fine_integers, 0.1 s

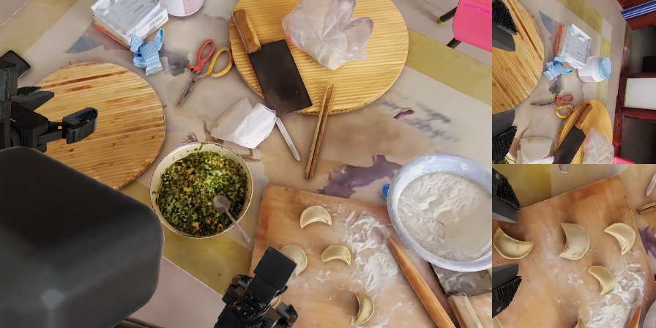R 213 -145 73, 45 -15 -88, -32 -95 0, 51. L 407 268 260, 80 -9 -59, -12 -99 -2, 71. Camera 52 -149 995, 40 11 -91, 28 -96 0
21310,-14514,7311,29346,-4897,7362,5144,40698,26811,26048,27598,-1784,14053,7117

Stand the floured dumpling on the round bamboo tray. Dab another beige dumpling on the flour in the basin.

21397,-15199,8143,29631,-4600,7276,5216,41829,23973,25348,27988,-820,14088,6618
